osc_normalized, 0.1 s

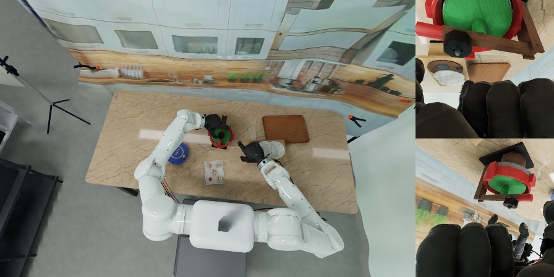R 398 -119 225, 26 42 -87, -87 -29 -40, 58, tips -46 -102 189, -26 -181 208, -24 -119 108, -11 -113 98, 0 -120 88. L 499 18 205, -26 -28 -93, 69 -73 3, 55, tips -61 119 202, -47 182 198, -32 128 106, -16 126 95, -5 130 83. Camera -38 54 1332, 40 2 -92, 9 -100 1

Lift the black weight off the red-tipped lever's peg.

[0.000, 0.000, 0.000, -0.011, -0.011, 0.000, -0.23, 0.000, 0.000, 0.000, 0.000, 0.000, 0.000, 0.000, 0.000, 0.000, 0.000, 0.000, 0.000, 0.000, 0.000, 0.000, 0.003, 0.004, -0.019, 0.022, -0.010, -0.017, -0.19, 0.000, 0.000, 0.000, 0.000, 0.000, 0.000, 0.000, 0.000, 0.000, 0.000, 0.000, 0.000, 0.000, 0.000, 0.000]
